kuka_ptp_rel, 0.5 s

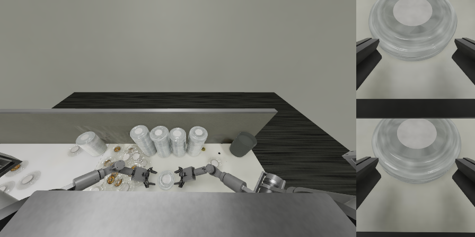R joints 112 -96 -118 -37 74 39 -95, 345 31 72, 0 70 -71, 100 0 0, 74. L joints 86 83 -60 -63 -72 41 89, 341 199 68, -1 -70 -72, -100 1 0, 74. Torso joints 200. Base. Camera 105 2 1042, 71 1 -71, 1 -100 0

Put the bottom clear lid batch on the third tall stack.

R: PTP_REL {A1 2.45, A2 -1.51, A3 -2.63, A4 -1.11, A5 -15.99, A6 -0.47, A7 17.97}
R: GRIP(73.2)
L: PTP_REL {A1 -0.20, A2 1.21, A3 5.11, A4 -4.12, A5 19.77, A6 -1.99, A7 -21.14}
